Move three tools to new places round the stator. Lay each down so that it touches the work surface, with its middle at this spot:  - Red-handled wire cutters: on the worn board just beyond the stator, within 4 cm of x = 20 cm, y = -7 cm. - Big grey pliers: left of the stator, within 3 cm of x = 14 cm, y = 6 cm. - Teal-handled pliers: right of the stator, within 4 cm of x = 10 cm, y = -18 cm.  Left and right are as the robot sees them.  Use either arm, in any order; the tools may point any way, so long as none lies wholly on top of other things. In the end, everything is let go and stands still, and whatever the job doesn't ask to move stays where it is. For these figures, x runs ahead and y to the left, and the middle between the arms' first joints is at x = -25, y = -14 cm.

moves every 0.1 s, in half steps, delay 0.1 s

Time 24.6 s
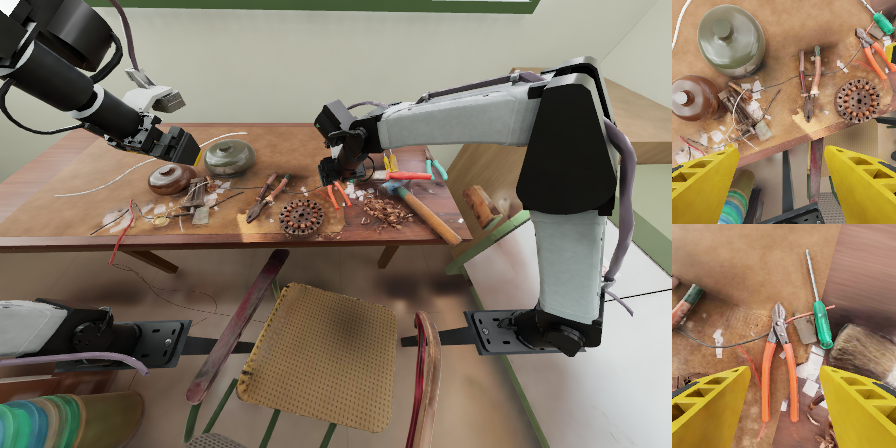C557 R503601359482584550594500534066 L420564332512592537596499471084

R483514509 L494512485494502498500
R485514506 L496508489
R488510503 L497508490
R488502506 L497508490
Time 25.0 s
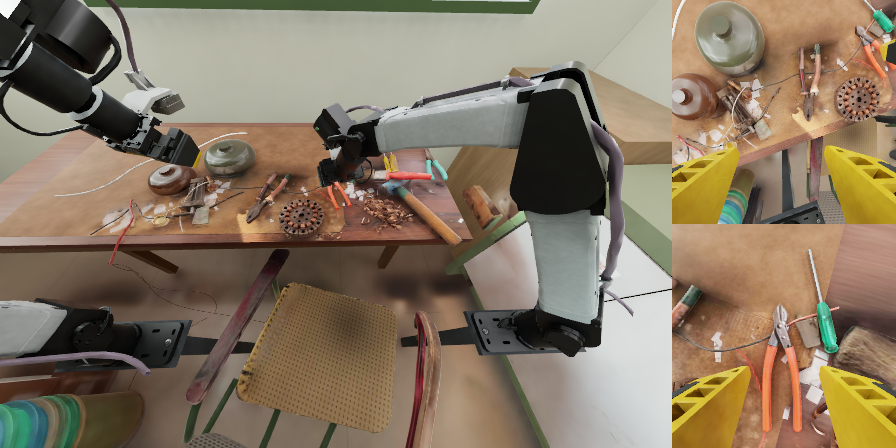C557 R502603360481584551594500534066 L420565331512593536596498471084

R488500506 L497508490
R486500504 L497508490
R486500504 L497508490
R488500506 L497506490
R488500506 L499504494
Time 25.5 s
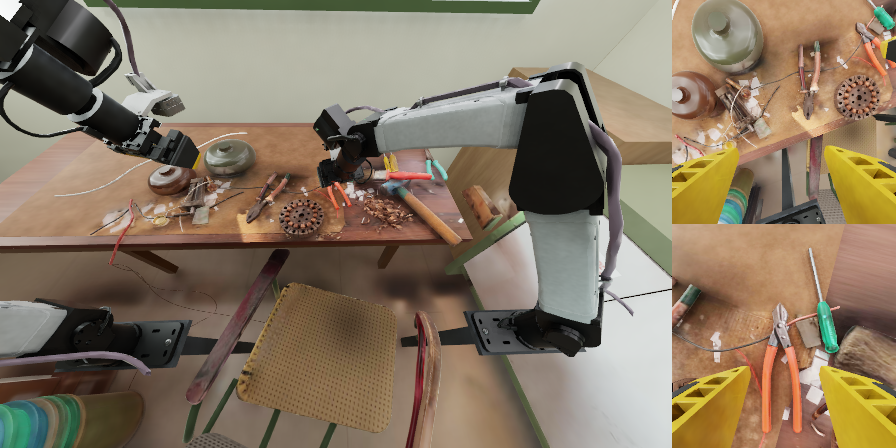C557 R502603360481584551594500534066 L420566330513593535596498471084

R488500506 L498502496
R488500506 L500502497
R488500506 L500502497
R489498504
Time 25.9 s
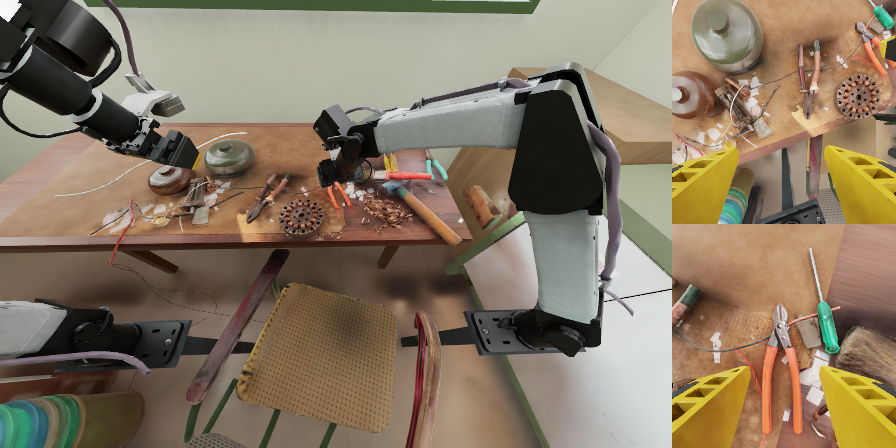C557 R502603360481584551594500534066 L420566330513593535596498471084

R490496503
R493492502
R498494503
R499496502
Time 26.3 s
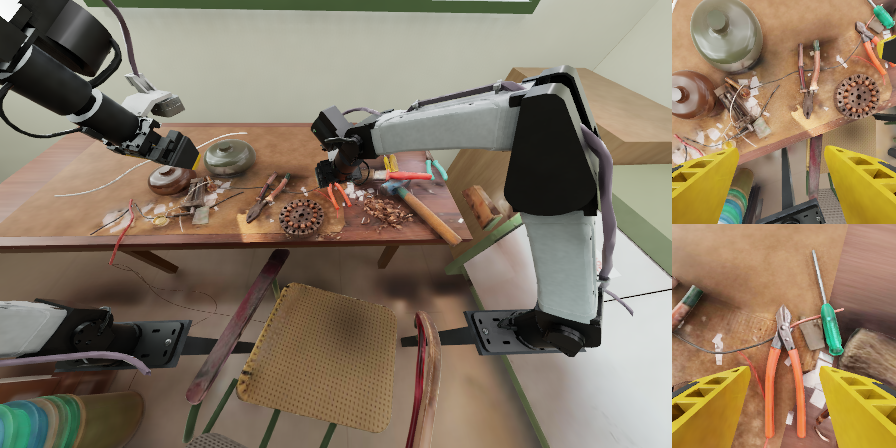C557 R501603360481583552594500535066 L420566330513593534596497471084

R499496502
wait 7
R502506501500498500506
R502512501500498500506
R503516500
R508526496
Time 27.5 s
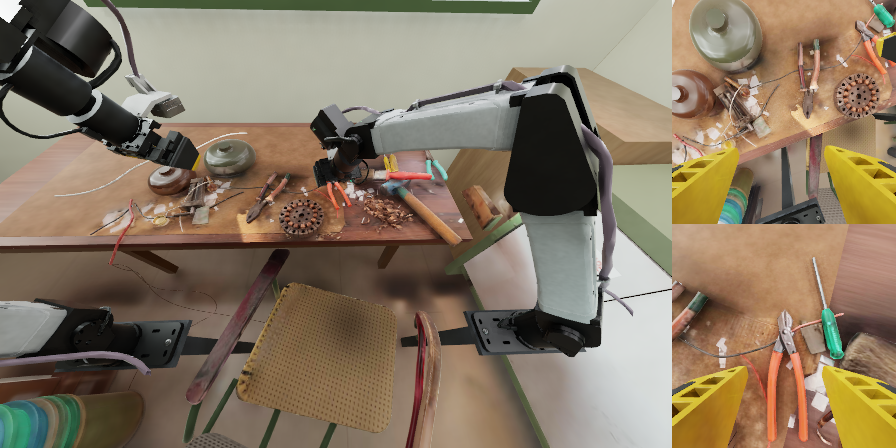C557 R500602361480582554594501534071 L420566330513593534596497471084

R511534493
R513540493495498493500
R516546490493498492500
R519552489493498492500
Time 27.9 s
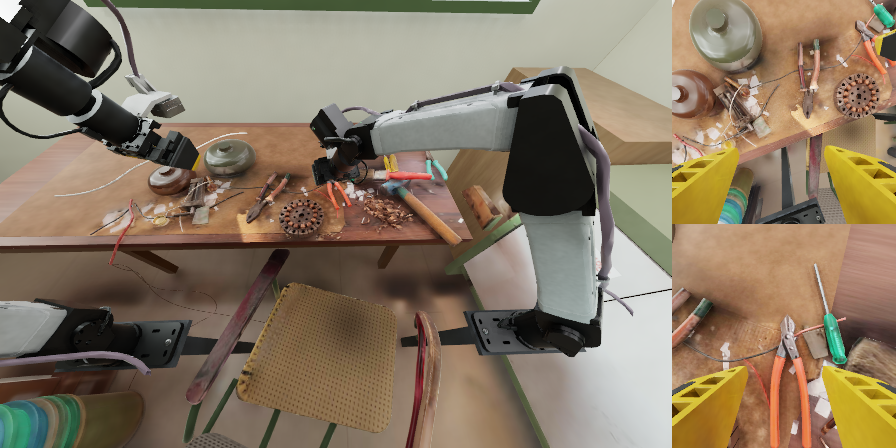C557 R499602362478581555594502534071 L420566330513593534596497471084

R519550489493498492500
R519550489493498492500
R519550489493498492500
R519550489492498491500
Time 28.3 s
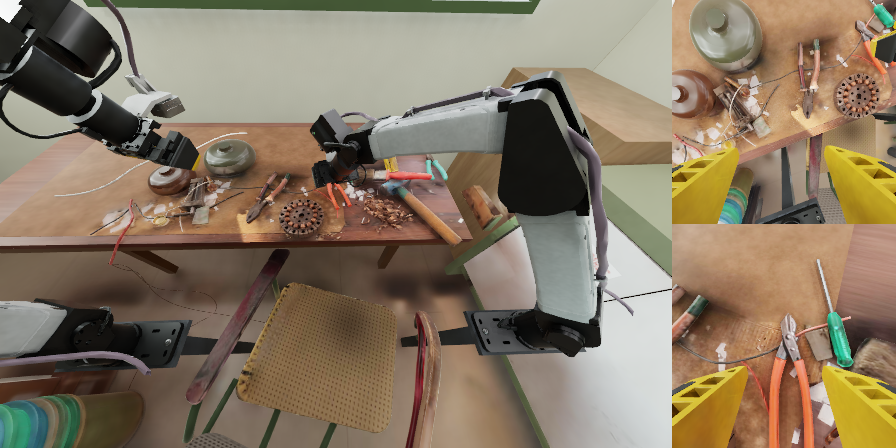C557 R498605362478580555594502535071 L420566330513593534596497471084

R519552489492498491500
R516550490493498492500
R515546491493498492500
R519546489492498491500
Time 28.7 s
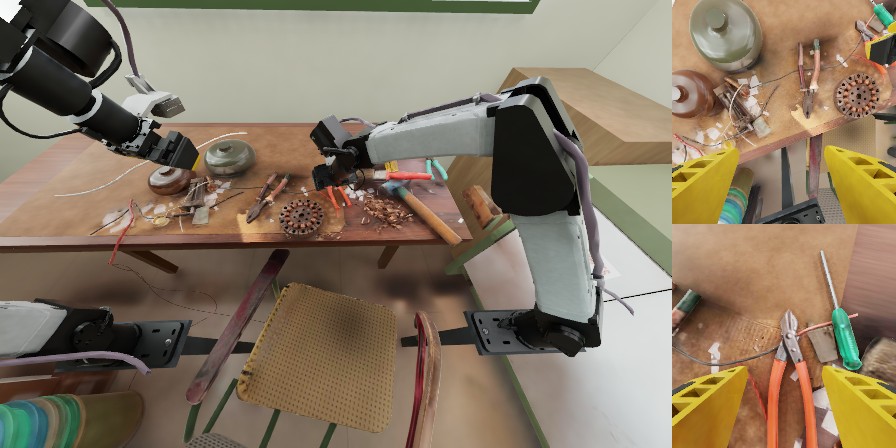C557 R498608363478581555594501535071 L420566330513593534596497471084

R520548488492498491500
R519544489492498491500
R520542488492498491500
R520544488492498491500
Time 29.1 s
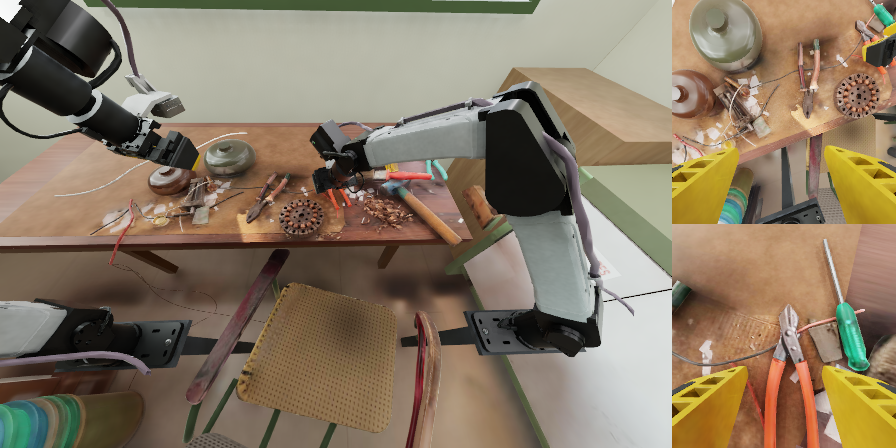C557 R498611362480582554594500535071 L420566330513593534596497471084

R520542488492498491500
R520542488492500491500
R520544488492500491500
R520542488493500492500
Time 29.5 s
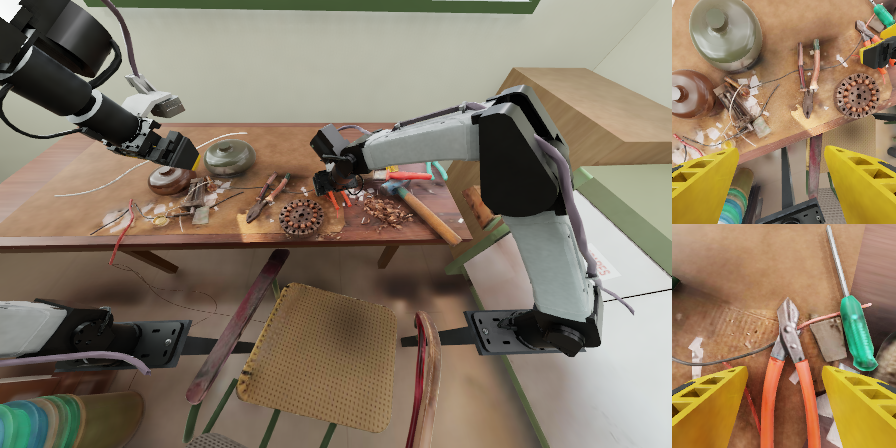C557 R499614362481583553594499535071 L420566330513593534596497471084

R520540488493500492500
R521546486492500491500
R524548486490500490500
R525554484490500490500
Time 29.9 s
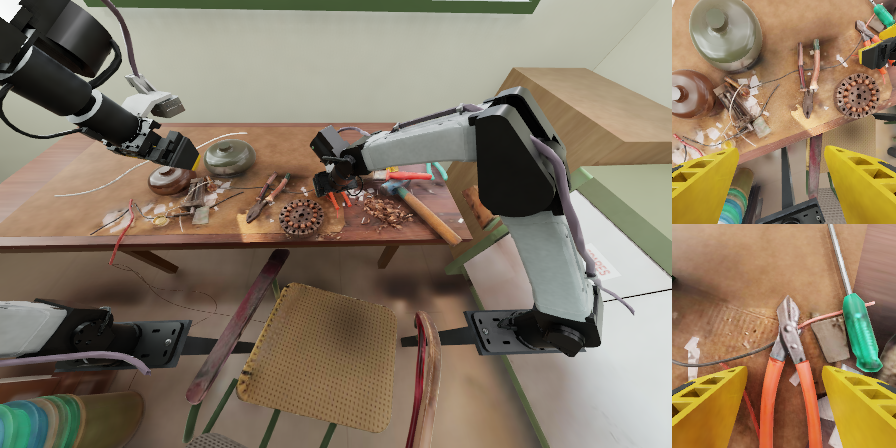C557 R499614362481583553594499535071 L420566330513593534596497471084

R527560483489498488500
R527562483489500488500
R500500500500500500500
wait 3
R501502498500500500460
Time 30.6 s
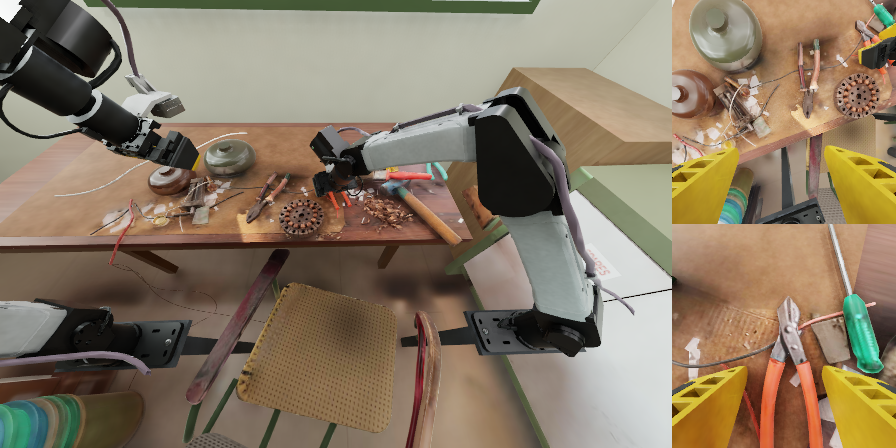C557 R499614362480582553594500535071 L420566330513593534596497471084

R501502498500500500460
R501502498498500499460
R501504498498500499463
R501502498498500499464
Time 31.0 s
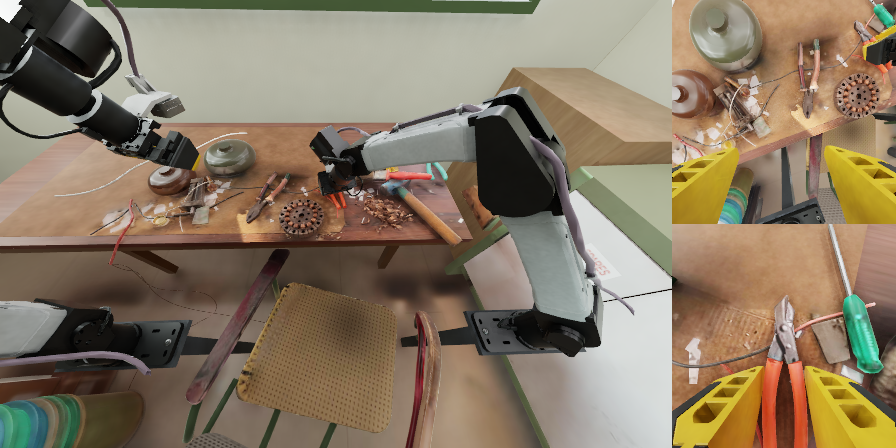C557 R498614362481582553594499535037 L420566330513593534596497471084

R501502498498500499464
R503504500
R503502500
R502502497
R502502497
R504504498
R502504497
R502502497
R504504498
R504502498
R504502498
R502504497
R502502497
R504502498
R502502497
R502502497
R504502498
R503502500
R502502497
R504502498
R504502498
R504502498
R502502497
R502504497
R503502500
R501502498
R500486500502500501490
R498470503503500505490
R496446505507500508490
R492420507510500513490
R487388507508490512490
R484356508507480508490
R452354515505468509490
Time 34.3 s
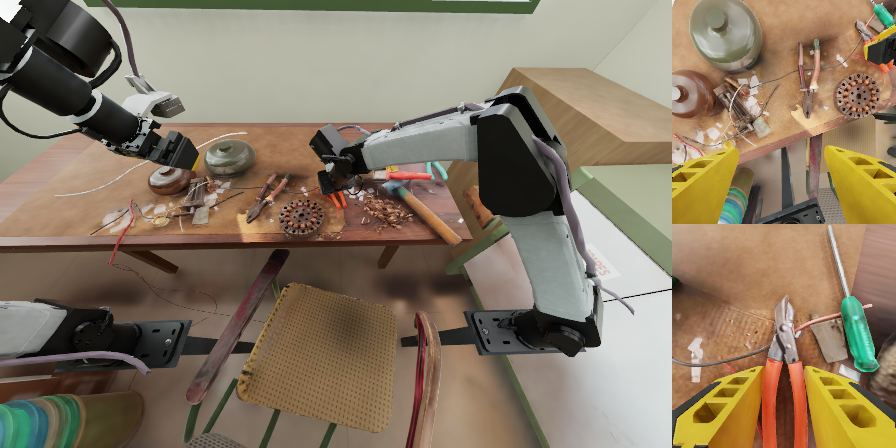C557 R499612362481583552593498536037 L420566330513593534596497471084

R422364525507462513490
R429400522506468512490
R438486514500466503490
R448556502492464494490
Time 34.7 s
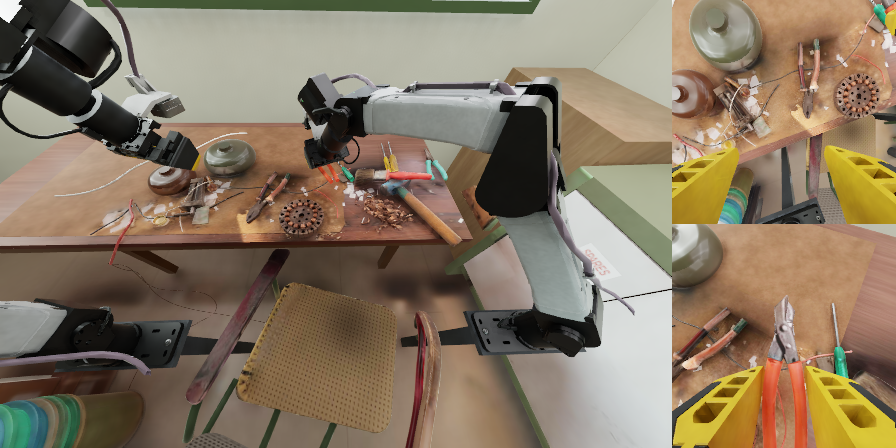C557 R488590367469579553587501549037 L420566330513593534596497471084

R457572496489466491490
R468558495491468493490
R474528500494472501490
R478512503499476504490
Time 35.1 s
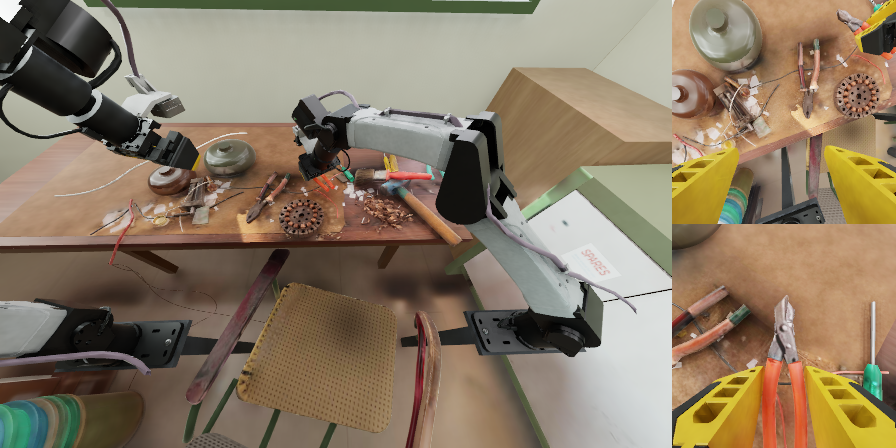C557 R483603367467583545579498561037 L420566330513593534596497471084

R485512503498480503490
R491508505498484503490
R493510505498488503490
R496510502498490503490
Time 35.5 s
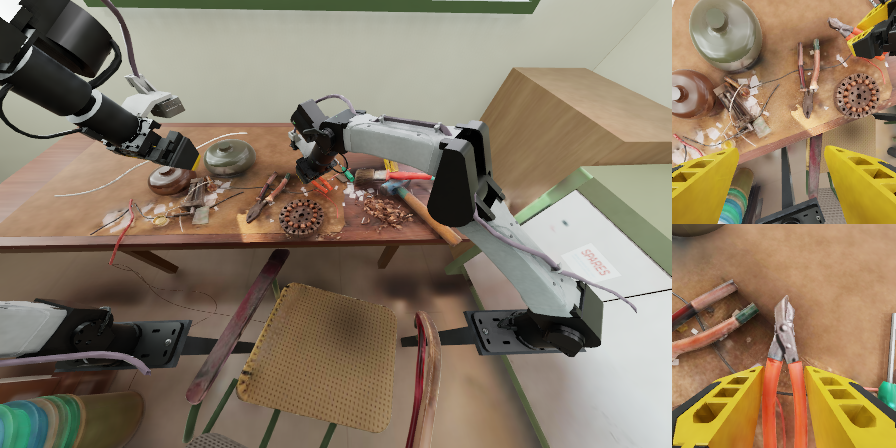C557 R480606367464583542574497567037 L420566330513593534596497471084

R496508505496492505490
R495512506496492505490
R495518506496492505490
R497514508498492503490
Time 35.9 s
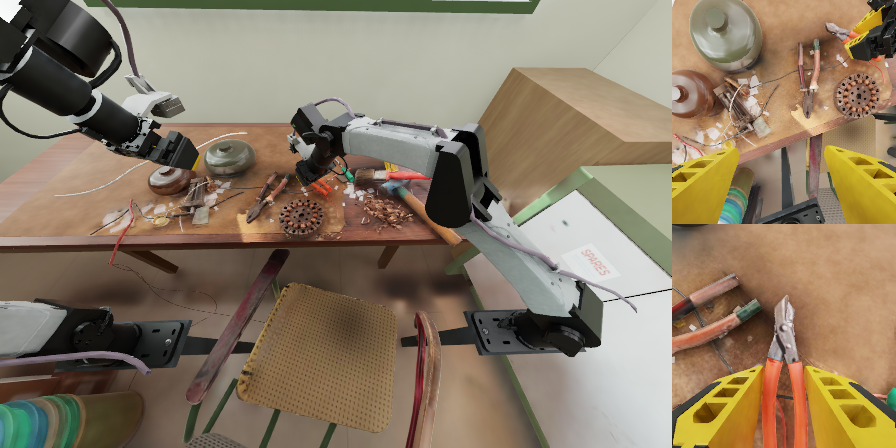C557 R479609367463584541572498570037 L420566330513593534596497471084

R499504507499494504490
R501496508498496506490
R501494508498498506490
R503496505496498505490
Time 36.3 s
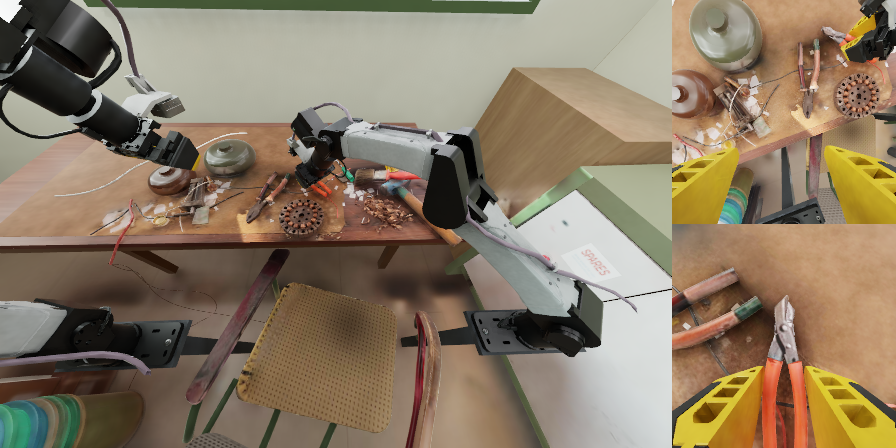C557 R479610367463584540571497571037 L420566330513593534596497471084

R503496505
R505496507
R505496507
R505496507
R505496507
R505496507
R505496507
R503496505
R503496502
